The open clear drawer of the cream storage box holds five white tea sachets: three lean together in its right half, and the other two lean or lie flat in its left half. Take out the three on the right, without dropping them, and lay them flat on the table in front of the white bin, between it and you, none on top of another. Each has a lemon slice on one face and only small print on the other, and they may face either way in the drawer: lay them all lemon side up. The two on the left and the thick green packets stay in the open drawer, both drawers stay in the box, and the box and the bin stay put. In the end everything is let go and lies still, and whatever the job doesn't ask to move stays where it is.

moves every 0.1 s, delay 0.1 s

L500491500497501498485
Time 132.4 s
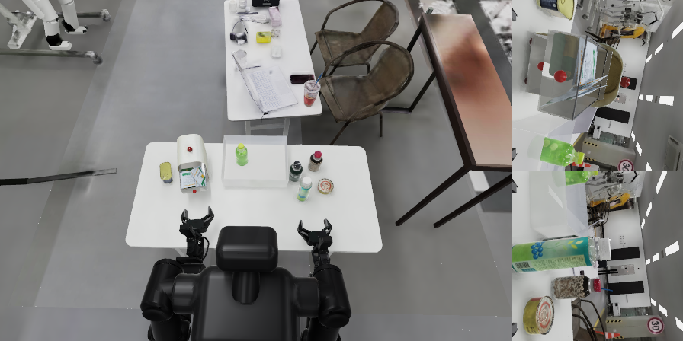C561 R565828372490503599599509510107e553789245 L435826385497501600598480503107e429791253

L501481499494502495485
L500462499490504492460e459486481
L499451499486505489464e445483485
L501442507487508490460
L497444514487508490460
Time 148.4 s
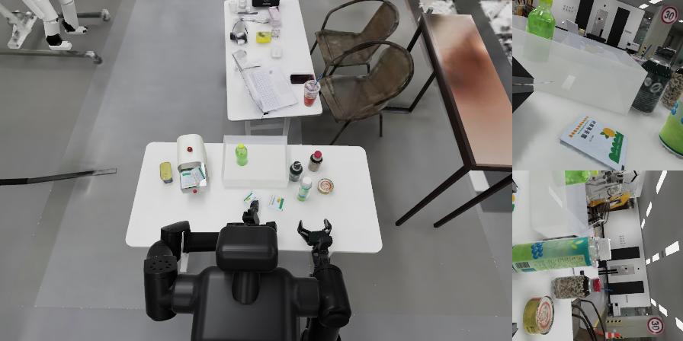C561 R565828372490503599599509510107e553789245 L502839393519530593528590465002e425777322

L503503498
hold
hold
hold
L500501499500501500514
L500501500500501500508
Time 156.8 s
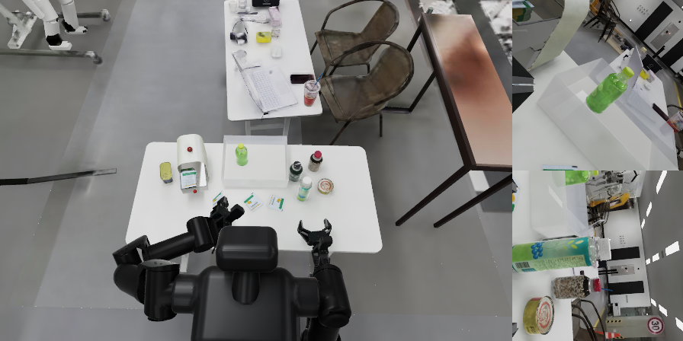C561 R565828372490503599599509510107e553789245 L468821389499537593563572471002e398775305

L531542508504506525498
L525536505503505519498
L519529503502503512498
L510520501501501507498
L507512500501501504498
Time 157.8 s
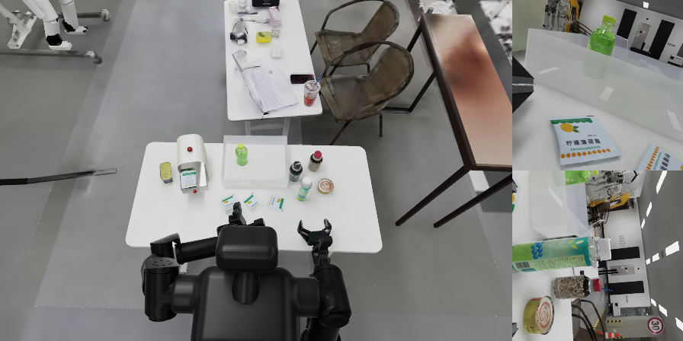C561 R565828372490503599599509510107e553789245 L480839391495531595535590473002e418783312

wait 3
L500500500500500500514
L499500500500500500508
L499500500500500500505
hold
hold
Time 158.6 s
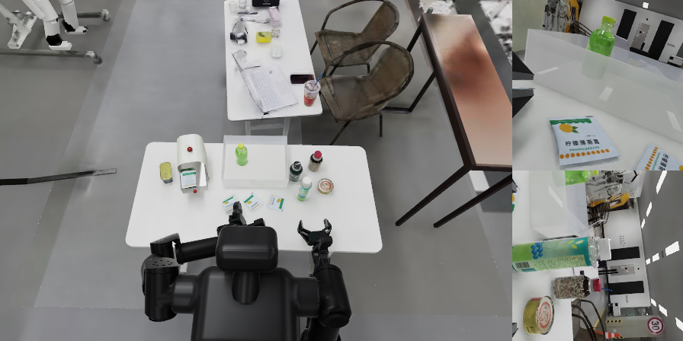C561 R565828372490503599599509510107e553789245 L480839391495531595535590473010e418783311

hold
L501501500499500496513
L502502500497500492513
L509504497496500489509
L517504495496500488500
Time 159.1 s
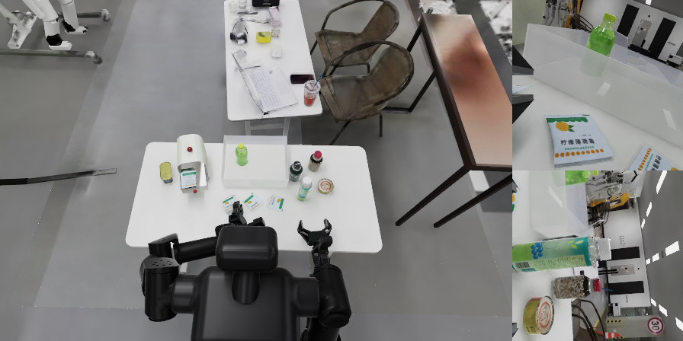C561 R565828372490503599599509510107e553789245 L481840391498533594542586471020e417783311

L523499486498500494506
L526492479500499501506
L520476466501500507519
L511462458503501510517
L507467466502501507517
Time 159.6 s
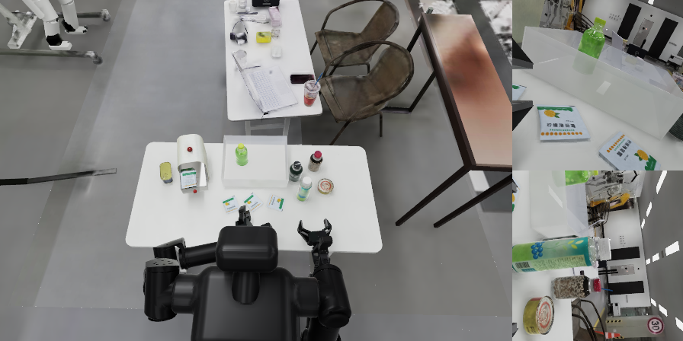C561 R565828372490503599599509510107e553789245 L489830378496531595539588472039e421786307

L506479475500500504510
L503490488500500502505
L503499495
hold
hold
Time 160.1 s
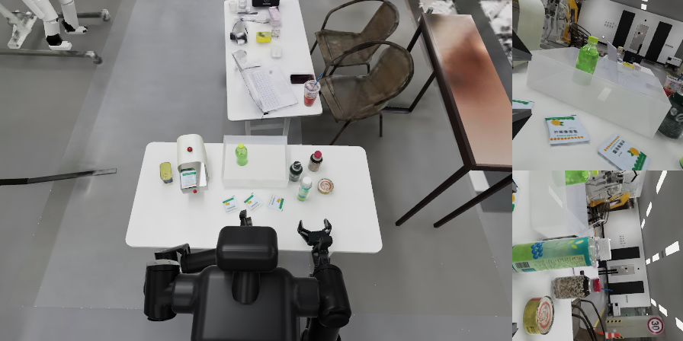C561 R565828372490503599599509510107e553789245 L490825372495531595535590473048e422788304

hold
hold
hold
hold
hold
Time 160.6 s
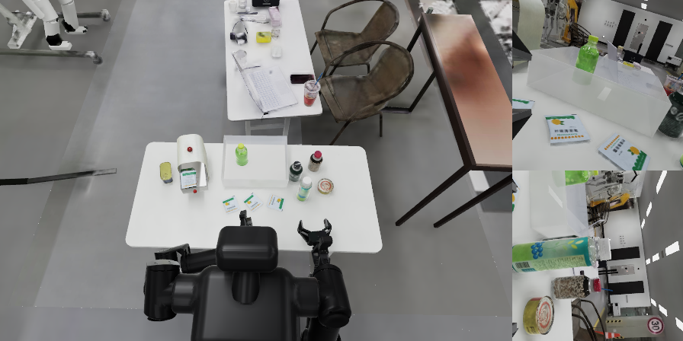C561 R565828372490503599599509510107e553789245 L490825372495531595535589473048e422788304

hold
hold
hold
hold
hold
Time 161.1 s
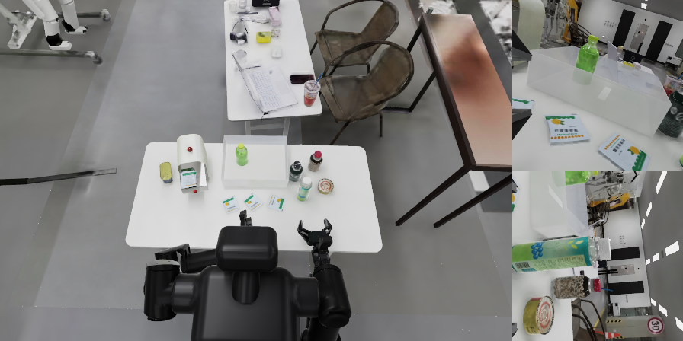C561 R565828372490503599599509510107e553789245 L491825372496531595535589473048e422788304

done
